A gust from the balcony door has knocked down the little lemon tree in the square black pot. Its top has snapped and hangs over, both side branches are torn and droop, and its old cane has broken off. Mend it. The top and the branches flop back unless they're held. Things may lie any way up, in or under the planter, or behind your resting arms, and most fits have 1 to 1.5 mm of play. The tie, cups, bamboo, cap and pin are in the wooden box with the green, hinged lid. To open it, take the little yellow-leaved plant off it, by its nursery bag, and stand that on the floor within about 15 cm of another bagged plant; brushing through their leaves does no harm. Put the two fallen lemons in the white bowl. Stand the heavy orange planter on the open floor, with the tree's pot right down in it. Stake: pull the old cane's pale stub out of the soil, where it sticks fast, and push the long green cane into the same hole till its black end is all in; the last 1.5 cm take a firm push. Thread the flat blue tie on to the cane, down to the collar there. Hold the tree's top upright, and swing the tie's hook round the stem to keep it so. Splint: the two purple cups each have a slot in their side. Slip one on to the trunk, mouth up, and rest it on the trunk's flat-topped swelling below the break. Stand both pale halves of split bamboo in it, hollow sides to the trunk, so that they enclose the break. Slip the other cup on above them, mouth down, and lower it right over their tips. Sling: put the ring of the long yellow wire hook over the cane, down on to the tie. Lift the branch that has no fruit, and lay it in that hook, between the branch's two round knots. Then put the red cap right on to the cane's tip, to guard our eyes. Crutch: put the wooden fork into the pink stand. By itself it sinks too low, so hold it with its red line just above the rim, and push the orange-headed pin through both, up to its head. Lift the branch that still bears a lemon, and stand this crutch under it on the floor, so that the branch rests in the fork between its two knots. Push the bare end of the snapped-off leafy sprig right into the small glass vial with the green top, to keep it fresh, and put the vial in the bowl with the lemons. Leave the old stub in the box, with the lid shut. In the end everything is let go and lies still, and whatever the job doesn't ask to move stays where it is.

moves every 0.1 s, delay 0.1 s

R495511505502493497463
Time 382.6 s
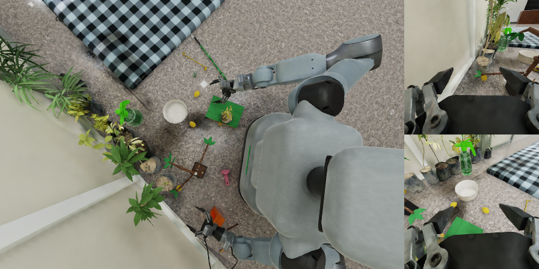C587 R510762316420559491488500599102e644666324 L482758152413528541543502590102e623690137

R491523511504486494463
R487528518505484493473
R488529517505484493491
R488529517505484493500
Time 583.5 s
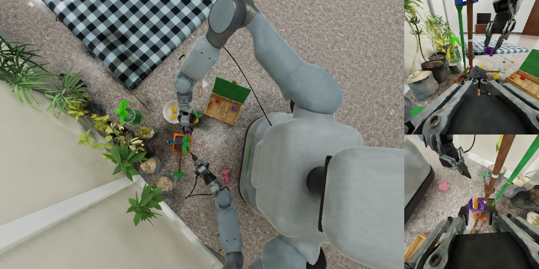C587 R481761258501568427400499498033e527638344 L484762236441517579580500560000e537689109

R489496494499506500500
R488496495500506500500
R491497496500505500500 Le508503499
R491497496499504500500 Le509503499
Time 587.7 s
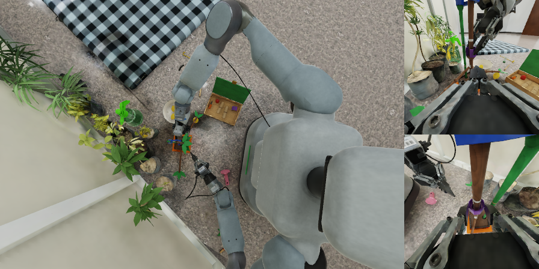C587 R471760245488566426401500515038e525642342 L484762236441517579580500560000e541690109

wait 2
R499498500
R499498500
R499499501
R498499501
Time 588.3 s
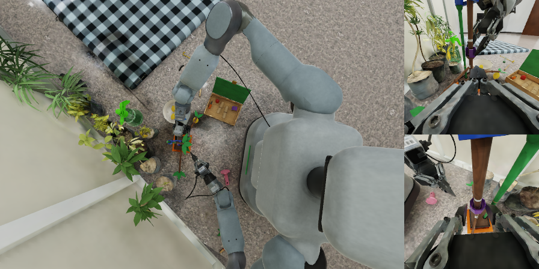C587 R472760245489566426401500515042e525642342 L484762236441517579580500560000e541690109

R498499501
R498498501
R498498501
R498499501
R498499501
R498498501
R498498501
R498499501
R498499501
R498498501
R499498501
R499498501
R501487514
R504475528
R502477526
R501485514
R503493507501500501500
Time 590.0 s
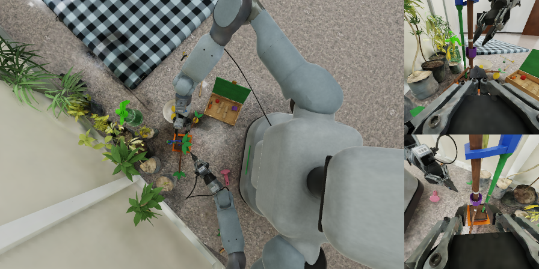C587 R473754254488567426401500516042e531637347 L484762236441517579580500560000e541690109

R504497508
R512505511505501499494
R519513516508501498494
R525516515508501498493e516501510
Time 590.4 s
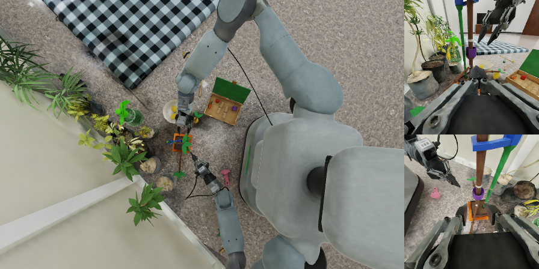C587 R477755258488571430401500517039e534635349 L484762236441517579580500560000e541690109

R526517516508502498500e518503510
R526516514508502498500
R517509508505500499500
R517510510505501499500
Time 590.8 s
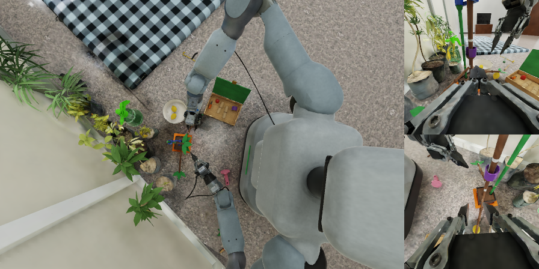C587 R487763265489579440402501519034e540635352 L484762236441517579580500560000e541690109

R519515515508502499500
R527518517509501497500
R517510509505501498500
R516510510505501499500e510505505
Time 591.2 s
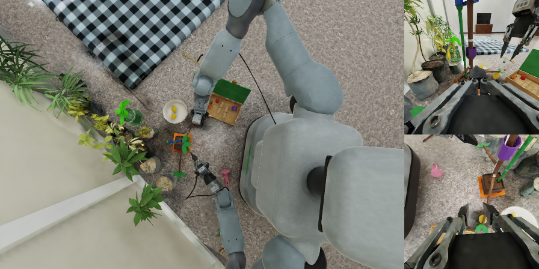C587 R495769270490585448402501521034e542635353 L484762236441517579580500560000e541690109

R521515515508501499500e512506505
R526518515509502498500
R517511508505501498500
R519511509505501498500
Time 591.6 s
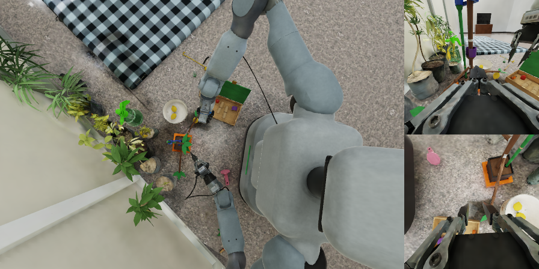C587 R504775276491590458403501523034e545637355 L484762236441517579580500560000e541690109

R521516515508502498500
R528519516509502497500
R518512510505501498500e506507502
R518511509505500498500e507508502
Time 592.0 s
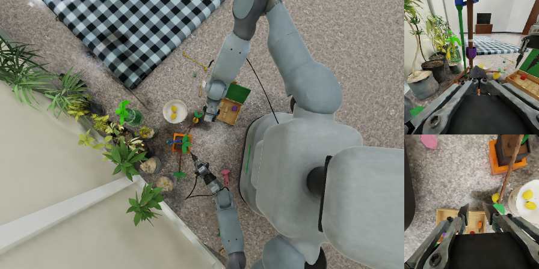C587 R512782282493595468403501525034e546639355 L484762236441517579580500560000e541690109

R520515514508501499500
R526518514508502498500
R519512509505501498500
R519512510505501498500
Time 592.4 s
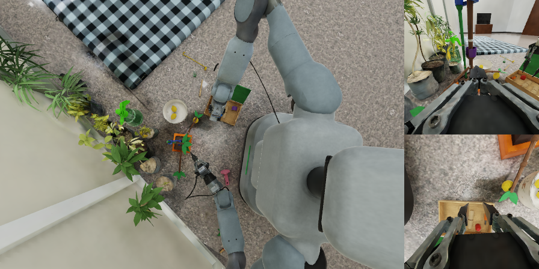C587 R520788288495598479404501527034e547642355 L484762236441517579580500560000e541690109

R521516514508502498500
R527518515508502497500
R519512508505501498500
R515510508505501498500e489504495
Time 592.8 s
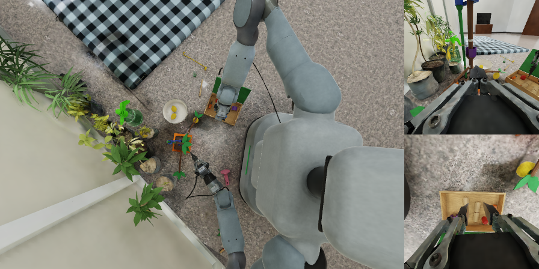C587 R529794293497599489404500529034e546646354 L484762236441517579580500560000e541690109

R513510508505501499500e487503493
R512509509504500499500
R510508508503500499500
R507506507503501499500
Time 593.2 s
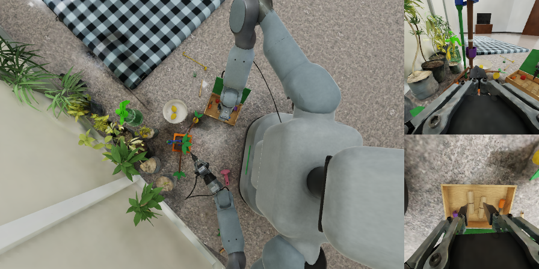C587 R534798296498600495405500530034e543648352 L484762236441517579580500560000e541690109

R506505505e487500493
R504504503502500500500e484499492
R502503505503500500500
R503503505
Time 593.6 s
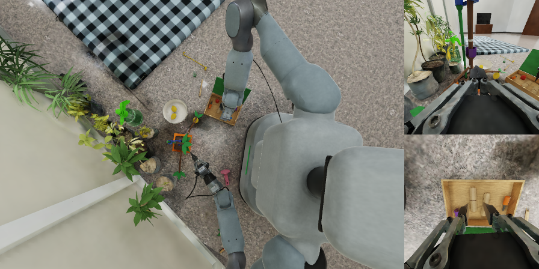C587 R537800298499600498405500530034e539649350 L484762236441517579580500560000e541690109

R504504504502500500500
R502503503e485498492
Re485496492
R497499502
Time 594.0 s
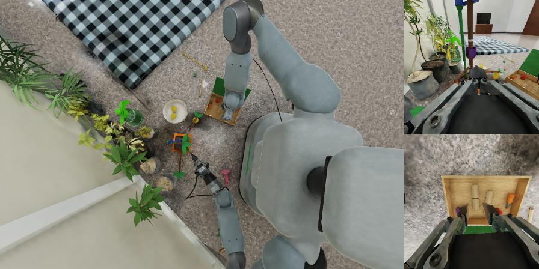C587 R539801299500600500405500531034e537649349 L484762236441517579580500560000e541690109

R497499502
R497499500
R497499500
R497500500
R498500500
R498499500
R498499500
R498500500
R498500500
R498499500
R498499500
R497510500
R496519500
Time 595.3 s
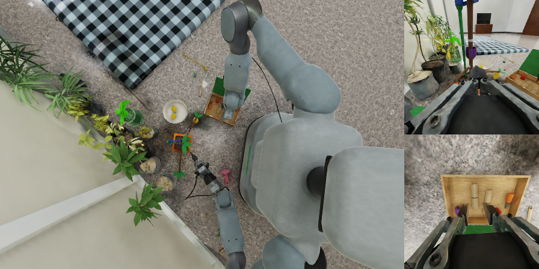C587 R539802300500600500405499530034e535650348 L484762236441517579580500560000e541690109

R496520501
R495517501e486510488
R496513500e485507488
R497507502
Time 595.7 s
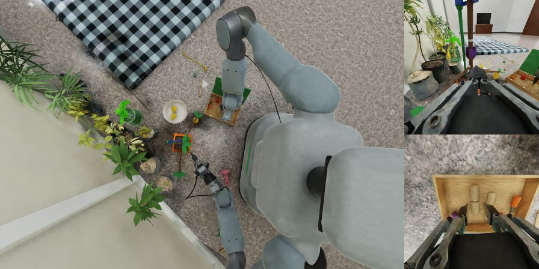C587 R538809299499600500405499531034e531654344 L484762236441517579580500560000e541690109

R499506503
R498507501
R498507500
R497507499e491503492
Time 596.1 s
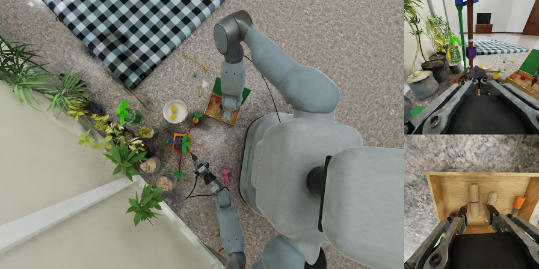C587 R538812300499600501405499530034e529656342 L484762236441517579580500560000e541690109

R497507499e490503491
R498506501
R498504502500500500494
R499501500500500499494
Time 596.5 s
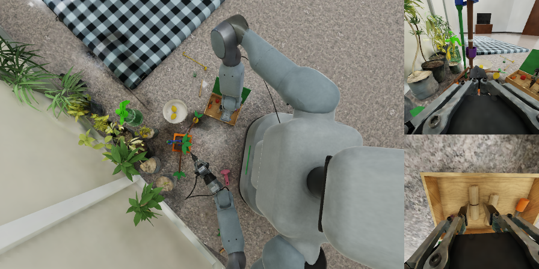C587 R538814300499600500405499530033e527658339 L484762236441517579580500560000e541690109

R498500500500500500488
R498500500500500500488
R497500501500500500488
R498499501500500500488
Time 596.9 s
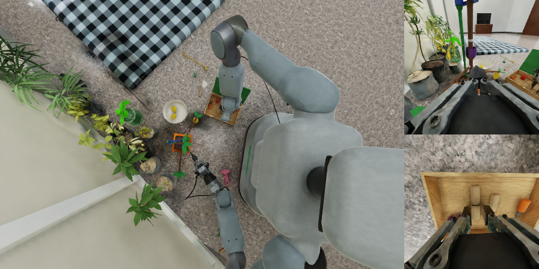C587 R538815300500600500405500530021e527658339 L484762236441517579580500560000e541690109

R498499500500500500489
R497499500500500500494
R497499500500500500494
R497500500500500501494
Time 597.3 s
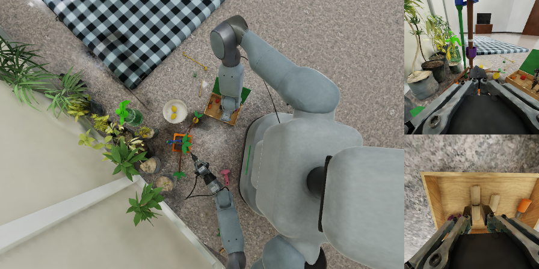C587 R538815300500600500405500530019e526658339 L484762236441517579580500560000e541690109

R498500500500500501504
hold
hold
hold
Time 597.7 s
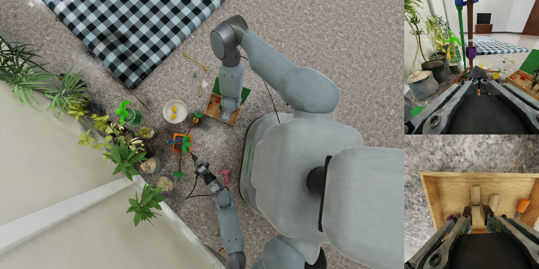C587 R538815300500600501405500530020e527657339 L484762236441517579580500560000e541690108

R498487500 L495503486498498498500
R498475500 L490506472496496496500
R497475499 L489505471495496496500
R497481496 L489504473496496497500
R497484495500499500500 L488503470496496496500
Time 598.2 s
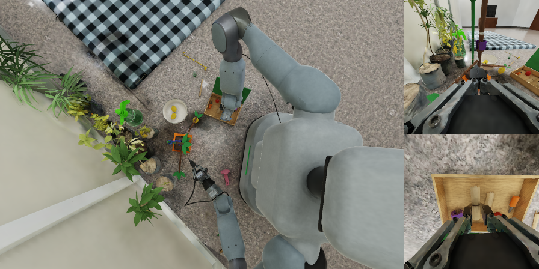C587 R538807299500600500405500530020e527652342 L480764226438525575577499564000e541685104

R497487495e491487496 L489504472495497497500
R496489492499499500500e487490492 L488502473495497497500
R494490488499497500500 L488503471495496496500
R494493490 L488503473496496497500
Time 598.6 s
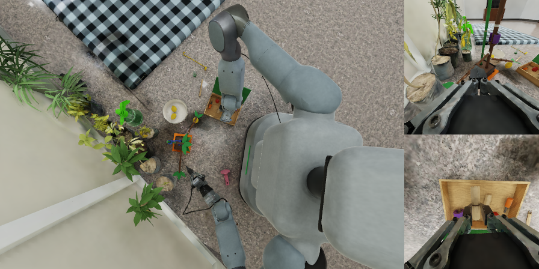C587 R537802297500600500404500528020e524648340 L476767215436534570573499568000e542679100

R491493481500496500500 L490503476497496497500
R486491471500494500500e476497477 L489503473496496497500
R483490465499494501500e472496473 L488503471495497497500
R483492468500494501500 L492500484497498498500
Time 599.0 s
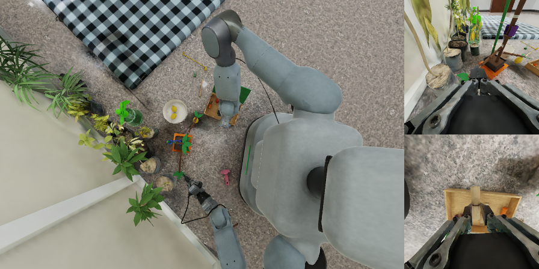C587 R533799288500600500402500522020e518647334 L472769203435541564569499572000e542674096

R485494468500494500500 L496498496
R483494464499493500500 L499498501
R490496478500496500500e478494471
R488500479500496501500e477495465
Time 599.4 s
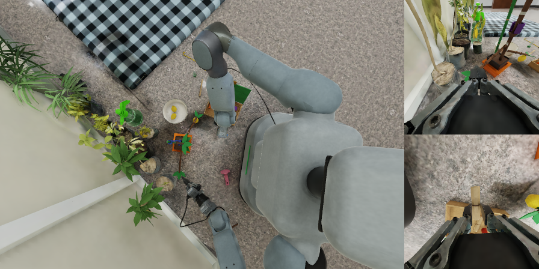C587 R529797275501600500401501513020e510647324 L471769201435543562569499573000e542672095

R486502475501494501500
R483503467500493501500
R484507465499493500500
R485510467500494500500e487508466
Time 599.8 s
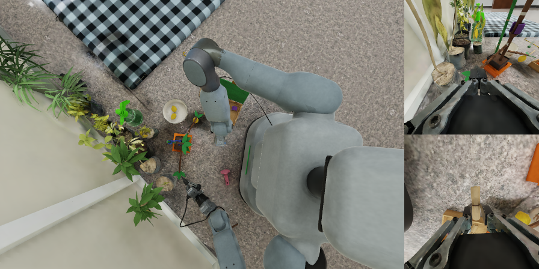C587 R524798264500600500400500505020e502648311 L471769201434543562569499573000e542672095

R484511468500494500500e489509466
R484512467500493500500
R483513468500493501500
R485512469500494501500
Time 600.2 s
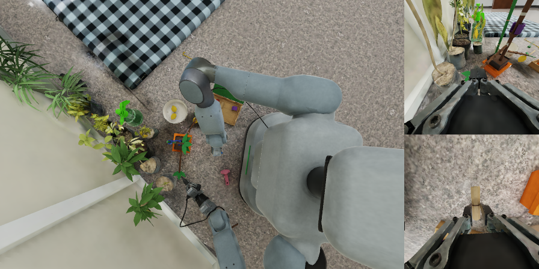C587 R518803251500600500400500495020e498652298 L471769201434543562569499573000e542672095

R490508481500497500500e500511490
R493506487500498500500e502510498
R494507490
R495509489499499500500
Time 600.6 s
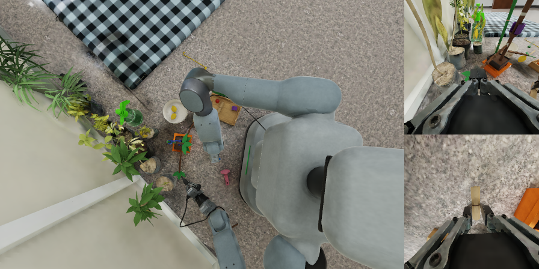C587 R515806244500600501401500490020e498656293 L471769201434543562568499573000e542672095

R496511493
R498512497
R499511500
R499509500e505512504
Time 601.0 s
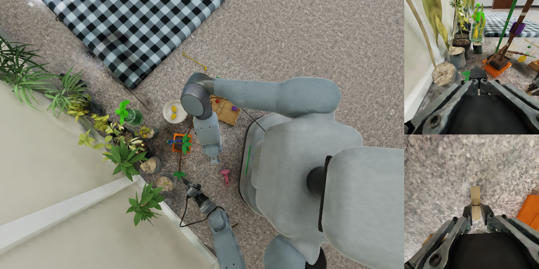C587 R514811242500600500401500489020e498660290 L471769201434543562568499573000e542672095

R499508500e505511505
R500508499
R499505499
R499505498
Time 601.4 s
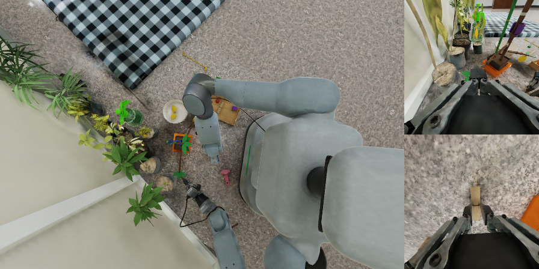C587 R514814242500600500401500489020e500663291 L471769201434543562568500573000e542672095

R499506498
R499504499500499500516
R499501501500499500516e502504504
R499500500500500500512e502503505
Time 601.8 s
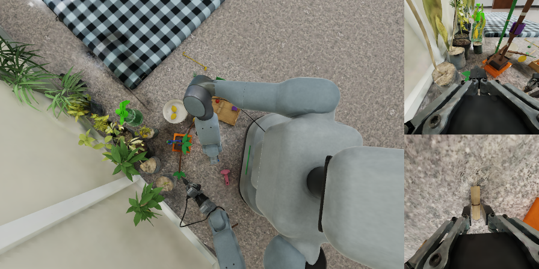C587 R514816242500600500401500488027e500665290 L471769201434543562568500573000e542672095

hold
hold
hold
hold
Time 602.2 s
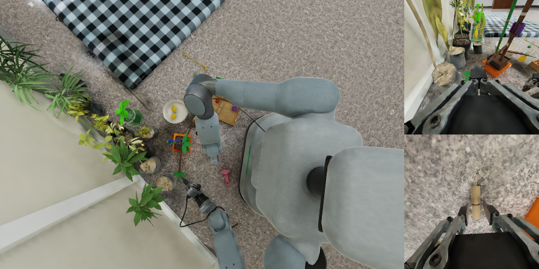C587 R514816242500600500401500488034e500664292 L471769201434543562568500573000e542672095

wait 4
R500486500
R499472501
R499474501 L510508509494504497540
R501484503500501500500 L519515517487508493540
R505488513501504500500 L523514525486510492540
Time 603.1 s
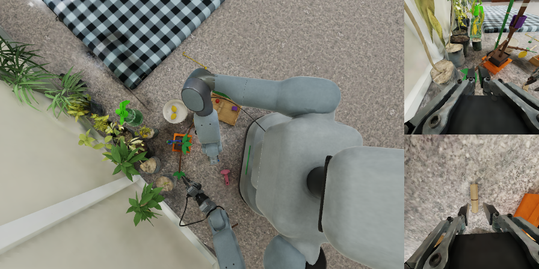C587 R514808242500600500401500489034e499659295 L473772202438550561571502570019e541672096

R504488520501505500500 L523512527487510493522
R507487528502507500500 L521510525489509494510
R507486531503508500500 L518508521491507495500
R509486532503508499500e500479515 L515508518491506495500
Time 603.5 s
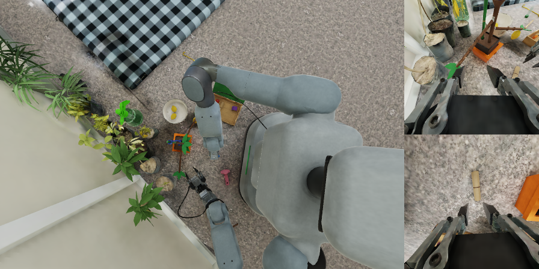C587 R516803252500600503400501498034e500655303 L481778210451567556580508560050e538673098

R505490521501505500500e495480501 L511505514495504497500
R505492524502505500500 L510505514495504497500
R508491531503507500500 L515511513491506496500
R509490537503508500500 L516508519492507495500
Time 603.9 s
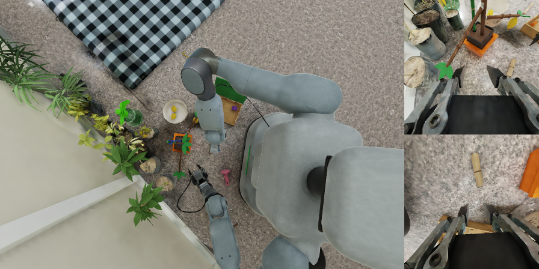C587 R518799262501600506400501508034e501649307 L486782214459576550584510554050e534677101

R507493524502505499500e497483501 L511505513495504497500
R506497523502506499500e495484496 L510506512495504497500
R504498531503507501500 L515510514492506495500e479508517
R509499541503509500500 L516510518491507495500e474509522
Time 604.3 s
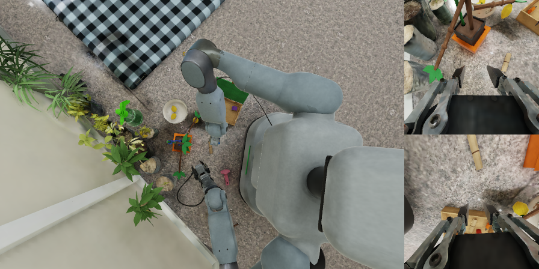C587 R521797273503600509402501518034e501644311 L491785219467583544588510547050e530681106

R508499525502506499500e501491504 L509506512494505498500
R506502524502506500500e498493498 L510507511494504497500
R505505530502507500500 L513511511491505495500
R509507540504509499500 L515510517491506495500e469505530
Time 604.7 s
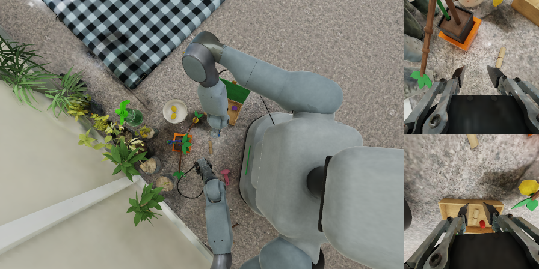C587 R524797284504599511404501529034e503642315 L496789224475590536592510539050e522684113

R505504527503506500500 L508507511494504498500e470496523
R506505524502506500500 L507508509494506498500
R508507530502508500500e504500506 L513512510491506496500
R510509538503509499500e505501508 L513511515490507496500e448482552
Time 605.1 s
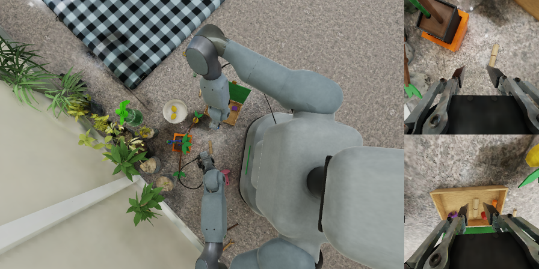C587 R526799296506599514408500539034e506642320 L502792229483595528594507532050e511683124

R506506527502505500500 L506507509493506498500e463483538
R502502512 L504509508492506498500
R501500502 L512513509490506496500
Re496499493 L512510515491507497500e471483559
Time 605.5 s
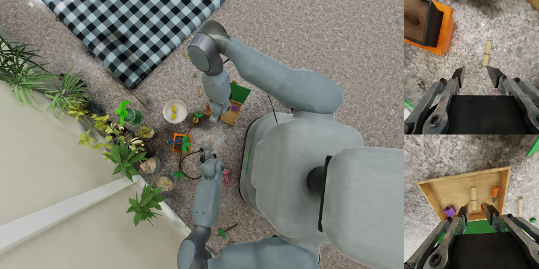C587 R528801304507599515411500545034e507642322 L507796233491598517597504524050e496678142

Re495499492 L503507505494504499500e479483540
L499506504495504500500
L504508503494504498500
L507506508495503498500e491490534
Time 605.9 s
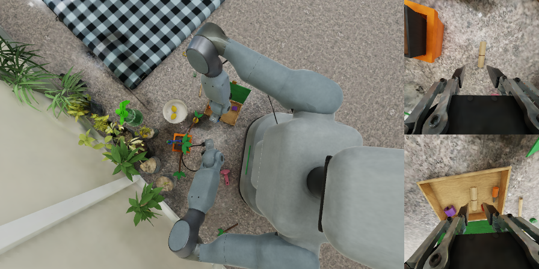C587 R528801304507599515411500545034e506641320 L510799237496600508598503518050e488673159

L503505505496502499500e491487532
L501505504497503500500
L502505503497503499500
L505504503497502498500e495489528
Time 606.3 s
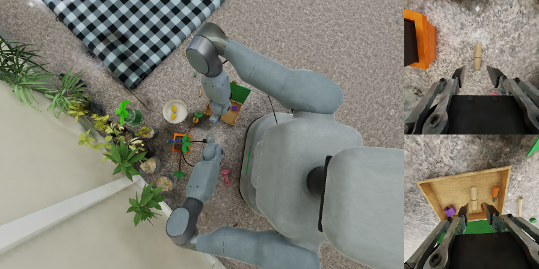C587 R528801304507599515411500545034e506641320 L512801239498600503599501514050e486670170

Re497500495 L505504504497502498500e495486532
Re497500494 L499503502497503501500
L497503499
hold
